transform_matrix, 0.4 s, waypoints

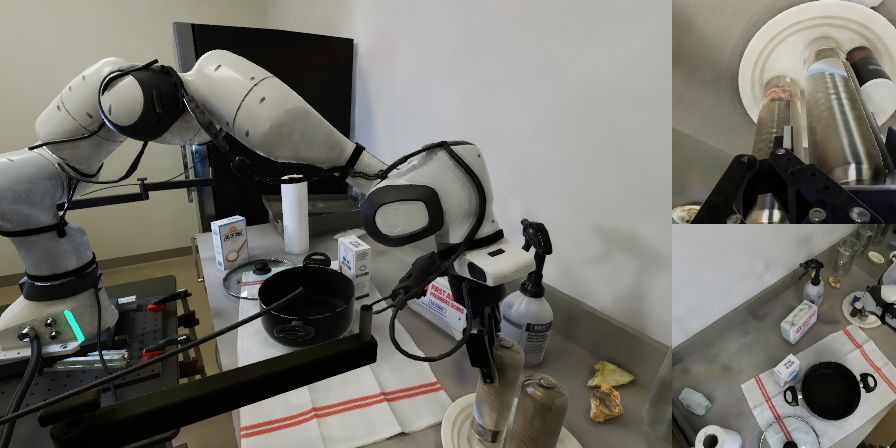R 643 -527 175, 17 -27 -95, 81 58 -2, 66. Camera 258 -797 564, 38 85 -36, 91 -41 0
matrix: -0.555 0.815 0.168 0.643 0.770 0.579 -0.268 -0.527 -0.316 -0.019 -0.949 0.175; gripper: 0.066

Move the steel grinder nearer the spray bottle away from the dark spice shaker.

matrix: -0.546 0.816 0.193 0.653 0.765 0.579 -0.282 -0.534 -0.342 -0.007 -0.940 0.172; gripper: 0.014
